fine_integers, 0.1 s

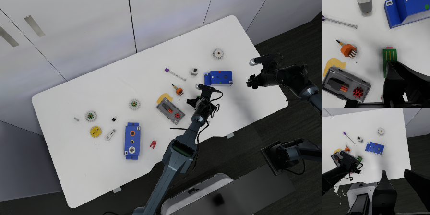R 301 -344 279, 31 -5 -95, -11 -99 2, 51. L 351 -158 38, 27 -22 -94, -64 -77 0, 15. Camera 132 192 1229, 23 -13 -96, -43 -90 2
30108,-34396,27910,30590,-1696,4973,5108,35132,-15802,3843,28072,-10127,5046,1530

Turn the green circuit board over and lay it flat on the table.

30091,-34394,27893,30590,-1696,4973,5234,35126,-15892,3264,28090,-10000,5072,0
